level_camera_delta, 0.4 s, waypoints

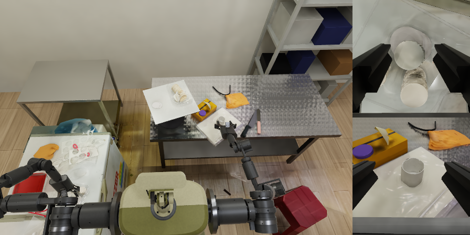R 351 1322 870, 0 49 87, 100 0 0, 77. L -652 1397 359, 6 98 -21, -96 0 -29, 52. Camera 1461, 0 82 57, 100 0 0

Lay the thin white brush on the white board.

R500500500500500500501 L495444555492500498525
